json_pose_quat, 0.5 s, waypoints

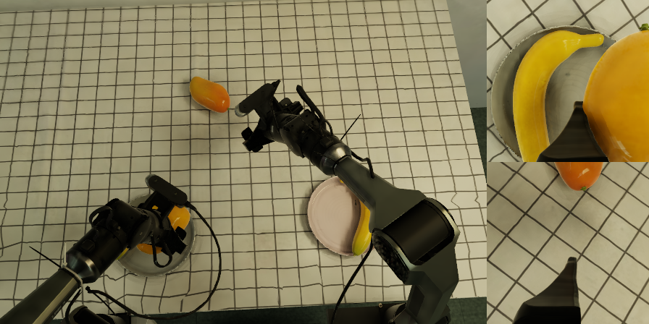R 422 -35 101, 47 26 -84, 59 -80 9, 76. L 192 175 101, 14 -12 -98, -59 -81 1, 59. Camera 23 19 972, 33 -1 -94, -3 -100 0
{"right": {"position": [0.422, -0.035, 0.101], "rotation": [0.045, -0.908, -0.313, -0.277], "gripper": 0.076}, "left": {"position": [0.192, 0.175, 0.101], "rotation": [0.033, 0.946, -0.310, 0.087], "gripper": 0.059}}

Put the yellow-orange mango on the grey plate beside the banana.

{"right": {"position": [0.513, 0.074, 0.094], "rotation": [0.034, -0.802, -0.499, -0.327], "gripper": 0.087}, "left": {"position": [0.170, 0.194, 0.097], "rotation": [0.030, 0.959, -0.264, 0.100], "gripper": 0.018}}
